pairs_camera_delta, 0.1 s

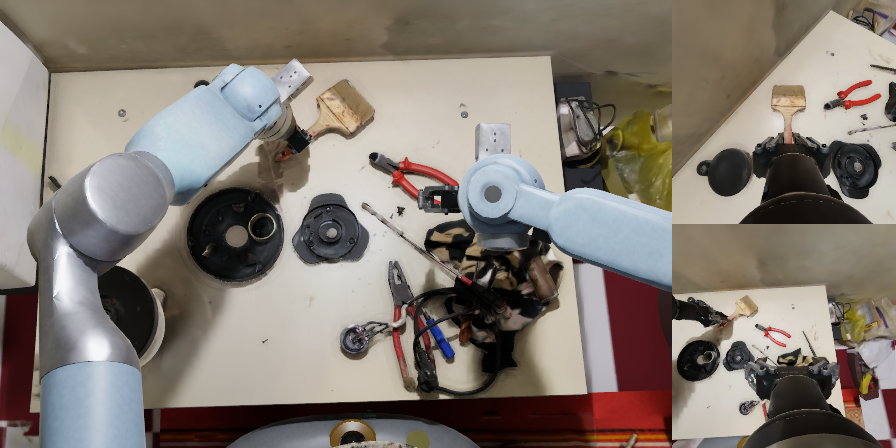R 188 -32 1225, 1 0 100, 100 2 -1, 103. L -55 -145 1408, 23 6 97, 65 73 -20, 20. Camera 1343, 0 -27 -96

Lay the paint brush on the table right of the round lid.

R: position x=+0 y=+0 z=+0 grip=+1 | L: position x=+2 y=+1 z=+7 rotation rx=+0.0 ry=+0.7 rz=+0.4 grip=-16
